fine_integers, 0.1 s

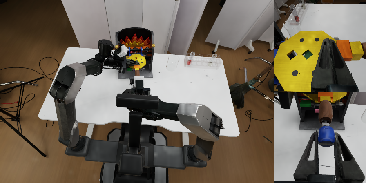R 252 11 260, 94 12 -33, 12 -99 0, 22. L 371 27 265, 15 -96 -23, -99 -14 -5, 0. Camera -163 -15 902, 50 3 -87, 8 -100 1
25237,1084,25963,-24996,-1584,-17782,2156,37112,2722,26523,14737,-13367,12261,0

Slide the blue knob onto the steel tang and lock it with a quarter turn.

25252,1130,25970,-24978,-1568,-17787,0,37110,2723,26525,14736,-13368,12261,0
